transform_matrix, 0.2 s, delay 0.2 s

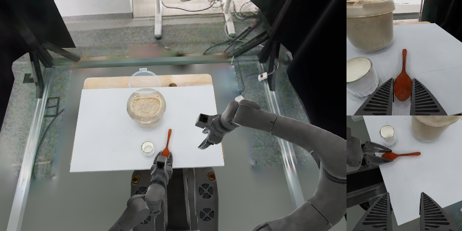R 470 -130 185, 9 24 -97, 94 -34 0, 71. L 456 47 27, 77 -15 -62, -18 -98 1, 42. Camera 72 37 1240, 45 -3 -89, -4 -100 1
right matrix: 0.326 0.942 0.086 0.470 0.910 -0.337 0.241 -0.130 0.256 0.000 -0.967 0.185; gripper: 0.071
left matrix: 0.608 -0.185 0.772 0.456 -0.107 -0.983 -0.151 0.047 0.787 0.009 -0.617 0.027; gripper: 0.042

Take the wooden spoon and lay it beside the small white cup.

right matrix: 0.325 0.942 0.087 0.470 0.910 -0.336 0.241 -0.130 0.256 0.001 -0.967 0.185; gripper: 0.072
left matrix: 0.605 -0.185 0.774 0.456 -0.115 -0.983 -0.145 0.050 0.788 -0.002 -0.616 0.022; gripper: 0.059
